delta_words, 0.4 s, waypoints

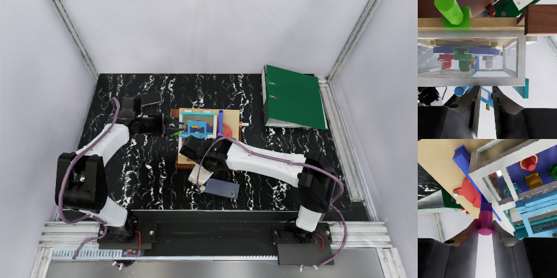R 22 792 449, 0 82 57, -88 -26 39, 17. L -113 787 523, 73 58 37, 3 -57 82, 16. Camera 968, -1 86 51, 100 1 0

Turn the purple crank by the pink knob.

R left 7 down 2 away 6 cw 20 tipleft 12 close 7 L right 0 open 1
